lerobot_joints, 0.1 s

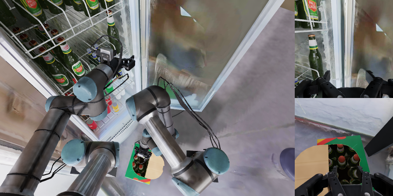R joints 128 -11 126 -191 -69 55, 85 31 377, -40 14 -91, 33 95 0, 52. L joints -88 -55 -140 -3 71 -173, 417 122 1167, 90 -29 -31, -31 -95 0, 87. Camera -128 -7 1695, 51 1 -86, 5 -100 2
{"right_j1.pos": 128.1, "right_j2.pos": -11.3, "right_j3.pos": 126.5, "right_j4.pos": -190.8, "right_j5.pos": -69.3, "right_j6.pos": 54.6, "right_grip.pos": 60, "left_j1.pos": -87.6, "left_j2.pos": -55.4, "left_j3.pos": -140.4, "left_j4.pos": -3.4, "left_j5.pos": 70.7, "left_j6.pos": -173.3, "left_grip.pos": 100}

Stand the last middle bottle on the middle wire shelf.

{"right_j1.pos": 129.1, "right_j2.pos": -9.0, "right_j3.pos": 127.0, "right_j4.pos": -193.3, "right_j5.pos": -69.5, "right_j6.pos": 53.6, "right_grip.pos": 60, "left_j1.pos": -87.6, "left_j2.pos": -55.4, "left_j3.pos": -140.4, "left_j4.pos": -3.4, "left_j5.pos": 70.7, "left_j6.pos": -173.3, "left_grip.pos": 100}
